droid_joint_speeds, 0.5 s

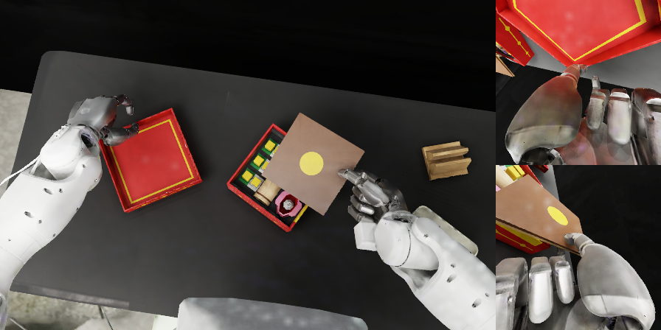R joints 51 -54 16 100 -1 -32 -13, 452 -119 135, 41 89 -20, -15 28 95, 6, tips -43 -87 190, -41 -99 191, -26 -77 96, -8 -80 90, 10 -87 79. L joints 34 -60 46 81 -97 1 -16, 494 358 78, 21 -31 -93, 83 56 0, 23, tips -46 80 192, -44 110 193, -25 79 99, -6 81 93, 14 87 84. Camera 257 46 1030, 19 3 -98, 18 -98 0

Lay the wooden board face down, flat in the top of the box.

[-0.15, 0.04, 0.09, 0.08, 0.35, -0.12, -0.17, 1.00, 0.000, 0.000, 0.000, 0.000, 0.000, 0.000, 0.000, 0.000, 0.000, 0.000, 0.000, 0.000, 0.000, 0.000, 0.000, 0.00, 0.00, 0.00, 0.00, 0.00, 0.00, 0.00, 0.75, 0.000, 0.000, 0.000, 0.000, 0.000, 0.000, 0.000, 0.000, 0.000, 0.000, 0.000, 0.000, 0.000, 0.000, 0.000]
